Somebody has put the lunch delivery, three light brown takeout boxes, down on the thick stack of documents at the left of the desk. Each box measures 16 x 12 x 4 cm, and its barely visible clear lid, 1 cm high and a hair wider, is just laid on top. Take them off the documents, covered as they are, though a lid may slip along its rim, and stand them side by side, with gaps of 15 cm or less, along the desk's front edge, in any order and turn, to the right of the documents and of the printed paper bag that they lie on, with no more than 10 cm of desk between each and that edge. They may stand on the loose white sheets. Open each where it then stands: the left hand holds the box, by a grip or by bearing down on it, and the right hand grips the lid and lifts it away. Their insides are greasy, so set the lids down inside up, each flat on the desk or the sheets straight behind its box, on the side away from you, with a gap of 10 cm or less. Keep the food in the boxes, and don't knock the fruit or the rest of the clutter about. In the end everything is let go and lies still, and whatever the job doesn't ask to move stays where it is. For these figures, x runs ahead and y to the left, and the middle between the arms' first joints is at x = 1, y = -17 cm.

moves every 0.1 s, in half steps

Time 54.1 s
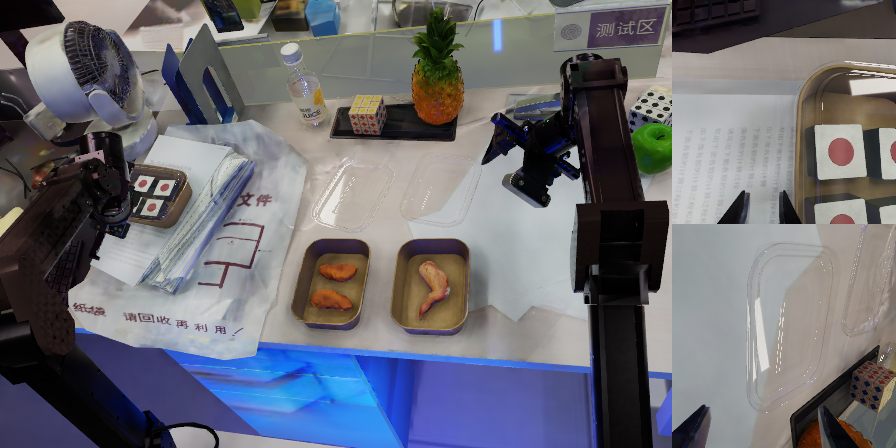C550 R523685416435574519431432527052 L353674413450578537532477592013

L496516509
L496514511
L496512509
L502508508
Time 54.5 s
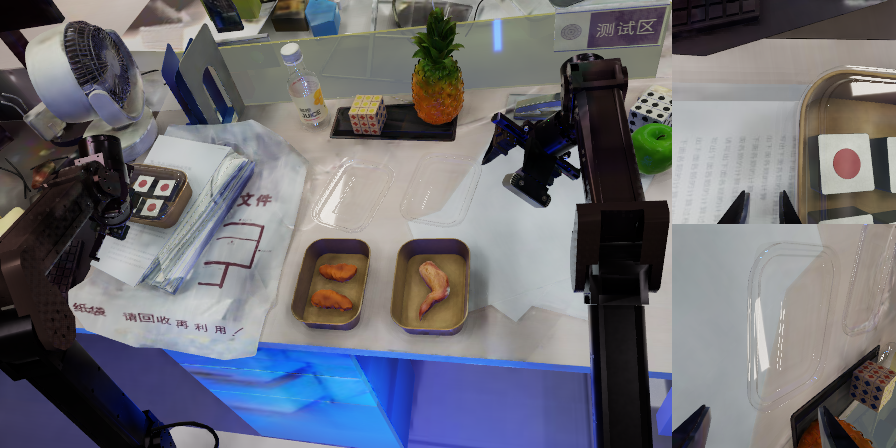C550 R523685416435574520431433527052 L352675414450579537532477592013

L503506505
L505504505
L505504505
L505504503
L507504503
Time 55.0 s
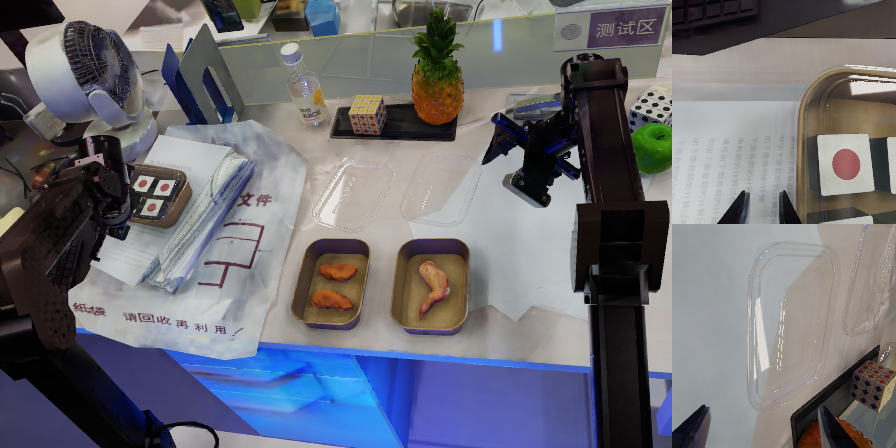C550 R523685416435574520431433527052 L352676415451579537532477592013

L505502503
L505500503
L505500503
L505500503
L503500504
L505500503
L502500502
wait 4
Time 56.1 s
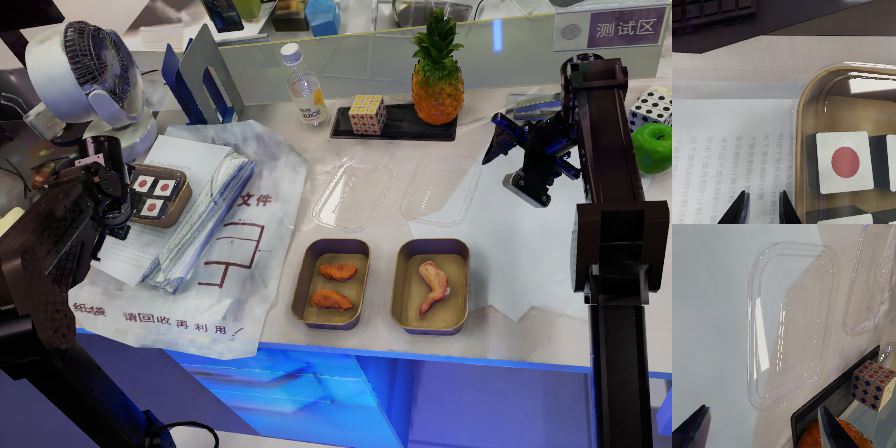C550 R523685416435574520431433527052 L352676415451579538533477592013

hold
hold
hold
L500500500500502500530
